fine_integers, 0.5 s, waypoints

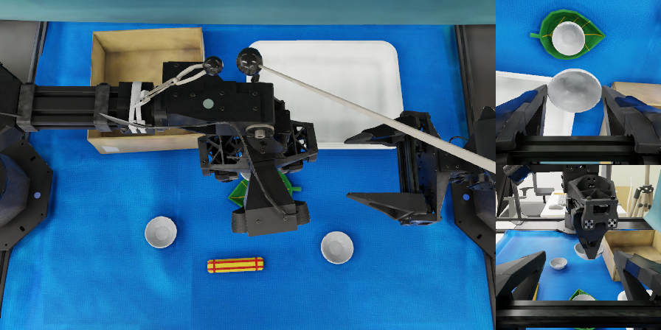R -1 -141 228, 0 100 3, 100 0 0, 70. L 16 -7 176, 0 -1 -100, -15 99 -1, 55. Camera -167 5 798, 28 0 -96, 2 -100 0
-95,-14129,22794,-11874,-11801,-12248,6994,1618,-712,17571,-2357,31306,-99,5478

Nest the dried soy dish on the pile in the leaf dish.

146,-19413,21899,-12211,-11865,-12164,7020,2299,-723,14046,-6653,30686,54,1432
